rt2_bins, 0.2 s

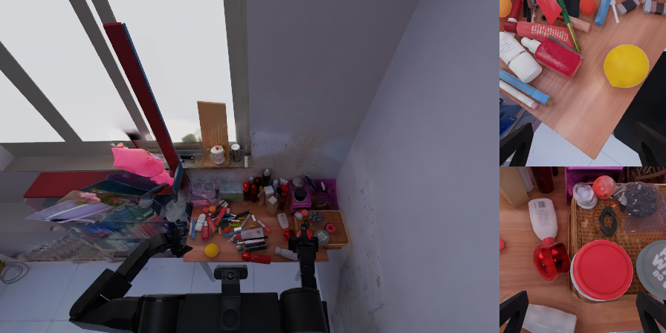R 354 -305 157, 68 -11 -72, -8 -99 8, 91. L 356 280 133, 33 -47 -82, -82 -57 0, 85. Camera -74 -65 1241, 64 1 -77, -1 -100 -2

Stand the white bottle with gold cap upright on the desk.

0 119 134 125 114 130 162 22 128 128 128 128 128 128 35
